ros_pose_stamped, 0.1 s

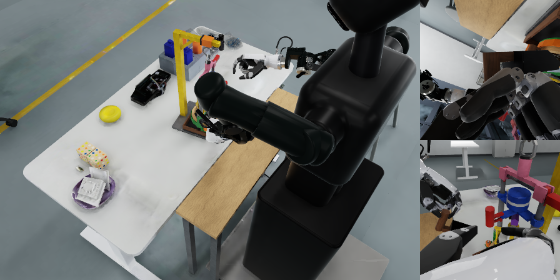R 421 -68 265, 23 95 -22, 97 -24 2, 30, tips -15 118 192, -16 175 200, -26 128 150, -48 134 143, -69 139 137. L 340 81 187, 14 -94 -31, 87 27 -40, 18, tips 57 138 190, 60 179 201, 60 135 146, 80 139 136, 101 145 128. Camera -145 775 1143, 40 -48 -78, -77 -64 0
right_pose: {position: {x: 0.4205, y: -0.0681, z: 0.2654}, orientation: {x: -0.611, y: -0.488, z: -0.495, w: 0.379}}
right_gripper: {position: 0.0302}
right_thumb: {thumb_x: -0.0148, thumb_y: 0.1185, thumb_z: 0.1920}
right_index: {index_x: -0.0159, index_y: 0.1754, index_z: 0.2005}
right_middle: {middle_x: -0.0263, middle_y: 0.1275, middle_z: 0.1497}
right_ring: {ring_x: -0.0477, ring_y: 0.1339, ring_z: 0.1435}
right_little: {little_x: -0.0688, little_y: 0.1393, little_z: 0.1373}
left_pose: {position: {x: 0.3398, y: 0.0808, z: 0.1873}, orientation: {x: 0.381, y: 0.716, z: -0.469, w: 0.350}}
left_gripper: {position: 0.0184}
left_thumb: {thumb_x: 0.0572, thumb_y: 0.1379, thumb_z: 0.1899}
left_index: {index_x: 0.0601, index_y: 0.1793, index_z: 0.2007}
left_middle: {middle_x: 0.0598, middle_y: 0.1354, middle_z: 0.1461}
left_ring: {ring_x: 0.0797, ring_y: 0.1393, ring_z: 0.1362}
left_little: {little_x: 0.1006, little_y: 0.1446, little_z: 0.1283}

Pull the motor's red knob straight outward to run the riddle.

right_pose: {position: {x: 0.4204, y: -0.0678, z: 0.2657}, orientation: {x: -0.611, y: -0.488, z: -0.495, w: 0.379}}
right_gripper: {position: 0.0344}
right_thumb: {thumb_x: -0.0148, thumb_y: 0.1191, thumb_z: 0.1919}
right_index: {index_x: -0.0159, index_y: 0.1749, index_z: 0.2004}
left_pose: {position: {x: 0.3398, y: 0.0808, z: 0.1873}, orientation: {x: 0.381, y: 0.715, z: -0.469, w: 0.351}}
left_gripper: {position: 0.0000}
left_thumb: {thumb_x: 0.0573, thumb_y: 0.1373, thumb_z: 0.1901}
left_index: {index_x: 0.0601, index_y: 0.1789, index_z: 0.2007}
